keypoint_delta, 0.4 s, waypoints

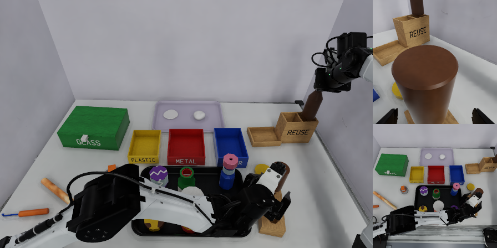R 466 428 692, 13 72 68, -98 1 18, 24. L 254 573 386, 69 26 67, 70 0 -71, 78. Camera 677, 1 66 75, 100 -1 0

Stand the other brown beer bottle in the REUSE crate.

R500494498476497506523496497 L517498526498500502505499497
